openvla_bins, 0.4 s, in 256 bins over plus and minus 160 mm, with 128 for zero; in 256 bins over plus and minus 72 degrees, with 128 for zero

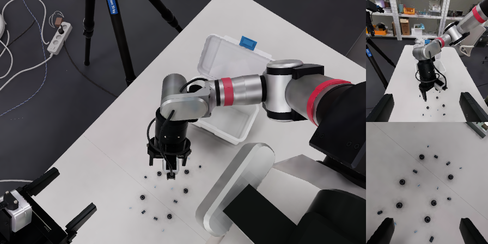R -48 118 821, -11 75 66, -99 -3 -13, 88. L -201 126 477, 61 -59 53, 78 57 -26, 88. Camera 940, 0 -31 -95

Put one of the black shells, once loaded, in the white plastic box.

121 133 176 165 110 86 255 128 128 128 128 128 128 255
